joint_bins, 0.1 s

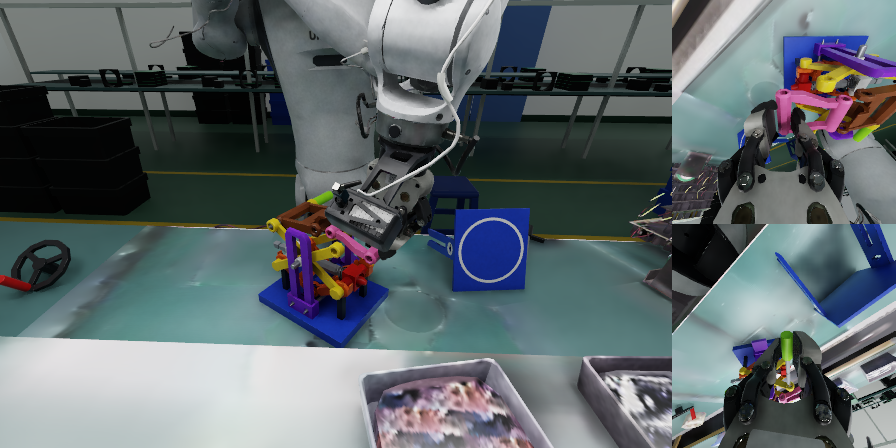R joints -144 105 151 -94 -15 -28 40, 286 160 157, 15 20 -97, 58 78 25, 15. L joints -33 -85 54 -67 -56 -5 -58, 478 82 160, -7 -11 -99, -58 -81 13, 18. Camera 844 18 394, -87 0 -49, 0 100 0

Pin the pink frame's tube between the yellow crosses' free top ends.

128 128 128 128 128 128 128 0 128 128 128 128 128 128 128 0
